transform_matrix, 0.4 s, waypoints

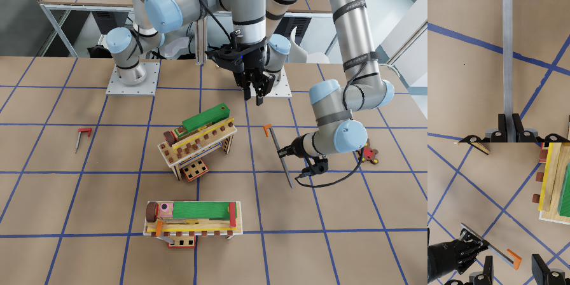R 451 172 350, 26 22 -94, -72 -61 -34, 44. L 513 327 119, -33 -19 -93, 37 -93 6, 10. Camera 869 24 809, -50 5 -87, 2 100 4
right matrix: 0.646 -0.718 0.260 0.451 -0.764 -0.608 0.217 0.172 0.003 -0.339 -0.941 0.350; gripper: 0.044
left matrix: 0.871 0.367 -0.327 0.513 0.319 -0.928 -0.192 0.327 -0.374 0.064 -0.925 0.119; gripper: 0.010

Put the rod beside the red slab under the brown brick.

right matrix: 0.646 -0.717 0.261 0.449 -0.763 -0.608 0.219 0.175 0.002 -0.341 -0.940 0.349; gripper: 0.045
left matrix: 0.577 0.541 -0.612 0.508 0.319 -0.839 -0.441 0.271 -0.752 0.060 -0.656 0.159; gripper: 0.000
